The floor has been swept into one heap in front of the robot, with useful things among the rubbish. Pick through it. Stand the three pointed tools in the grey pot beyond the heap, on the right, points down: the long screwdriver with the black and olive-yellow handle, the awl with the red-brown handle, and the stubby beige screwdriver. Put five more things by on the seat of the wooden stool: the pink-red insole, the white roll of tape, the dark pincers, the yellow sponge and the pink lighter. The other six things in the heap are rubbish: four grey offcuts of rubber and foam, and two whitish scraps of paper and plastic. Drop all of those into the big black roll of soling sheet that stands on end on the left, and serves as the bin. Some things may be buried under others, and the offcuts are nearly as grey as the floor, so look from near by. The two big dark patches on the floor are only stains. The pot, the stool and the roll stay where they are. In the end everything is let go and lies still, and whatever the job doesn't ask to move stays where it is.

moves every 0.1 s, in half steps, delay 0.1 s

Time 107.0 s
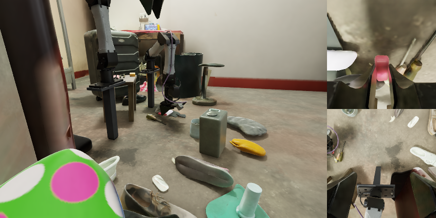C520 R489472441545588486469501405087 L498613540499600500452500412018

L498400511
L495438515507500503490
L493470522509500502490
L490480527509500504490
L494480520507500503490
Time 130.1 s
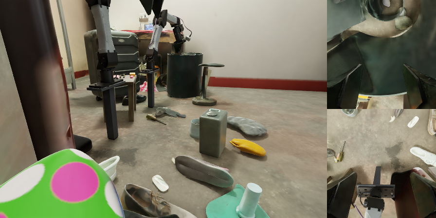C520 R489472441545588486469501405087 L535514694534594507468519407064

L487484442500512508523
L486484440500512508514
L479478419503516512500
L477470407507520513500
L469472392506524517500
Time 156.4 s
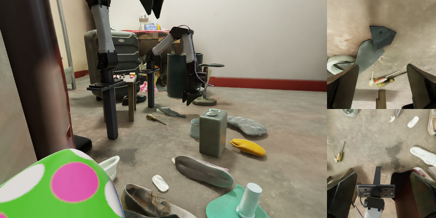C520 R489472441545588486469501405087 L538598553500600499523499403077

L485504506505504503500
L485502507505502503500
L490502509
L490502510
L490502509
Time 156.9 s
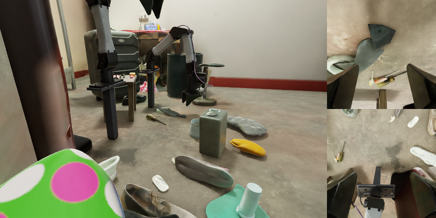C520 R489472441545588486469501405087 L537599552499600499522499402077

L490502509
L492500508
L490502509
L492500508
L492500508
L494500508
L495500505
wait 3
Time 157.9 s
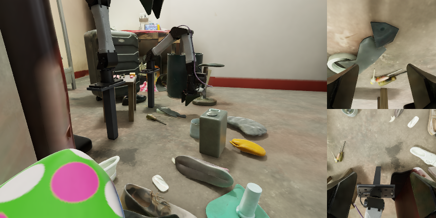C520 R489472441545588486469501405087 L536599553498600500522501402077

hold
L502528498500498500495
L501556496500494500495
L504578491500492498500
L519582477496490493500
L539568466491492486500
L549560462490494482500
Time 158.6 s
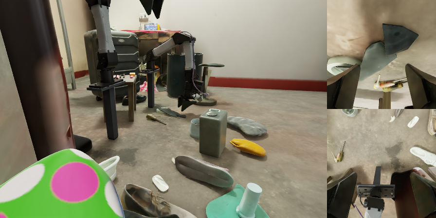C520 R489472441545588486469501405087 L530611557491599505525508403072

L548548466490496484500
L542544470491498486500
L539526473491498488500
L537512473491498488500
L535502473491498488500
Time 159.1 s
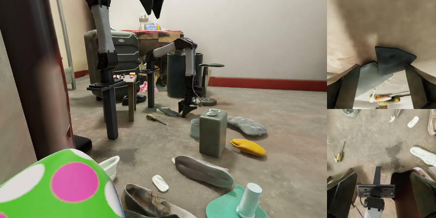C520 R489472441545588486469501405087 L532620555493600505526506404072

L535502473491498488500
L535502475491498488500
L533502476491498490500
L530508479492500492500
L519514485494500493500
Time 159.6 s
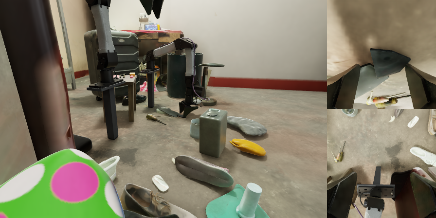C520 R489472441545588486469501405087 L534620554495600503527504404072

L507520494
L496522501
L498516500
L500510500
L498510500500500500460
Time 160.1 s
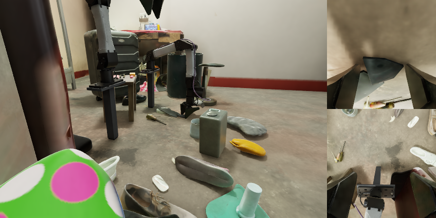C520 R489472441545588486469501405087 L536622552498600501527501404072

L498510500500500500460
L495510505502500502460
L495510505502500502460
L495510505502500502460
L495510505502500502460
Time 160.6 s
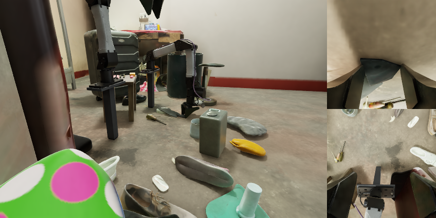C520 R489472441545588486469501405087 L537622551499600500527500404056

L495498505
L495486505
L495466505
L493444506
L494416508
L504390499
L516366490
L514356491
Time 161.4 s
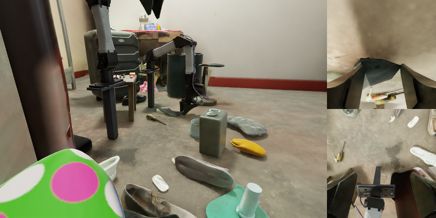C520 R489472441545588486469501405087 L535615553498600501527502404056

L502392500
L490432509
L481466515504500507490
L477476518506500507490
L482476512503500505490
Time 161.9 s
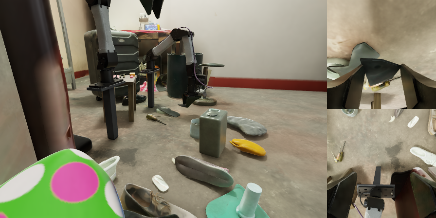C520 R489472441545588486469501405087 L538602551500600499527499404056

L488474509
L495474503
L503478497
L505486497
L502496500
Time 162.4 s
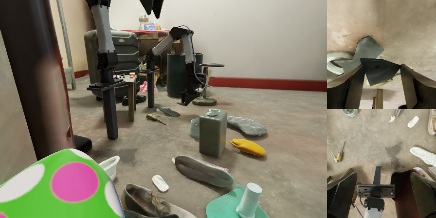C520 R489472441545588486469501405087 L536599552499600501527501404056

hold
L497502503
hold
hold
hold
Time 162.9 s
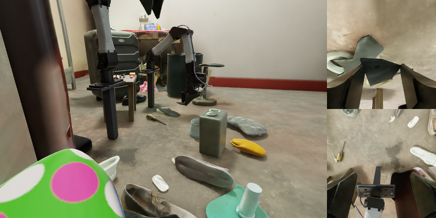C520 R489472441545588486469501405087 L536599552498600501527501404056

hold
L505470505
L509440510
L515404529502498502490
L525384548502496500490
L525378572507494503490
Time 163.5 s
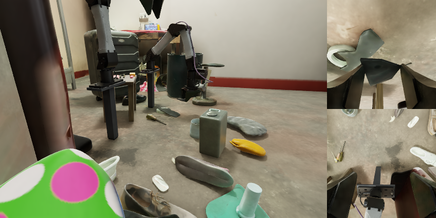C520 R489472441545588486469501405087 L537589553499600500528500404056

L513384591510494506490
L499390603512494509490
L490394607512496509490
L484394610513494511490
L485396612512494509490
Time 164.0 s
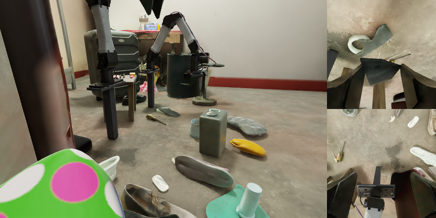C520 R489472441545588486469501405087 L543565568500600502537502407056

L483398615512492509490
L486400616512492509490
L490402617512490509490
L498400615512488506490
L505398618511488502490
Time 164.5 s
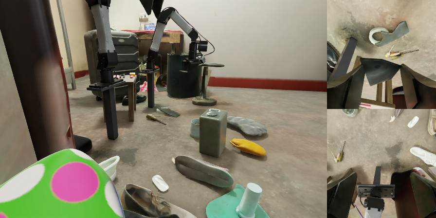C520 R489472441545588486469501405087 L542546590496600507547508412056

L503398620510486500490
L498402624510486500490
L494408627510488500490
L491422613508490500490
L492432600508494498490
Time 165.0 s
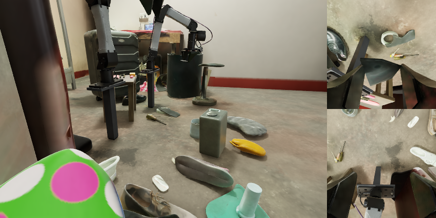C520 R489472441545588486469501405087 L543528613497599511560510421056

L492440588507496496490
L496454563505500497490
L499454566507500494490
L498452572507498494490
L498448589506494492490
